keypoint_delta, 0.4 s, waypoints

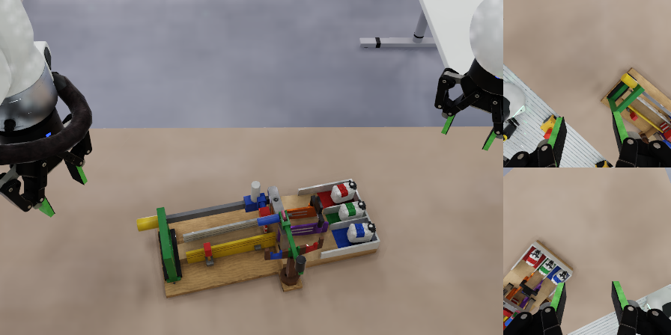R 339 568 514, 0 100 0, 85 0 -53, 60. L -269 566 401, -1 100 1, 53 0 85, 60. Camera 836, 0 79 62, 100 0 0

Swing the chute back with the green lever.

done
